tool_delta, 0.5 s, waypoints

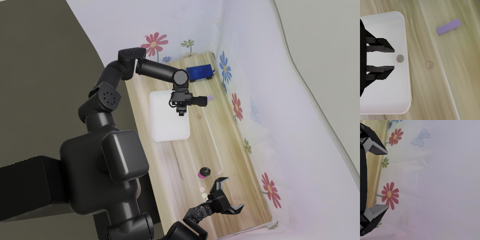R 233 1089 29, 83 32 45, 46 3 -89, 107. L 11 1373 458, 0 100 0, -2 -1 -100, 34. Camera 1430, 0 96 28, 100 0 0

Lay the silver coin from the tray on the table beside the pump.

R500500500500500500500 L500497545501500500501
